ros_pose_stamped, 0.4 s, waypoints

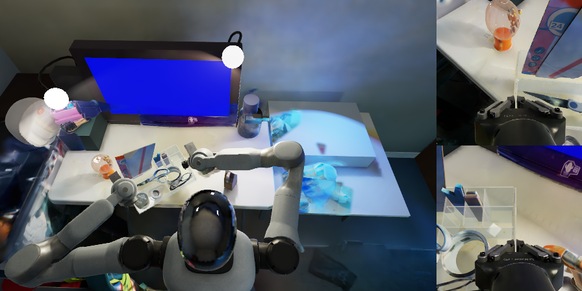R 513 156 111, 45 35 -82, 58 -81 -3, 4. L 343 425 114, 41 31 -86, 65 -76 4, 5. Camera -188 -30 1277, 57 1 -82, 3 -100 0
right_pose: {position: {x: 0.5131, y: 0.1563, z: 0.1106}, orientation: {x: -0.909, y: -0.289, z: -0.281, w: 0.105}}
right_gripper: {position: 0.0041}
left_pose: {position: {x: 0.3430, y: 0.4252, z: 0.1143}, orientation: {x: -0.903, y: -0.341, z: -0.252, w: 0.074}}
left_gripper: {position: 0.0051}

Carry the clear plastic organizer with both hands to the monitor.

right_pose: {position: {x: 0.5889, y: 0.0873, z: 0.1775}, orientation: {x: -0.938, y: -0.169, z: -0.296, w: 0.067}}
right_gripper: {position: 0.0000}
left_pose: {position: {x: 0.4934, y: 0.3922, z: 0.1802}, orientation: {x: -0.938, y: -0.225, z: -0.259, w: 0.040}}
left_gripper: {position: 0.0000}
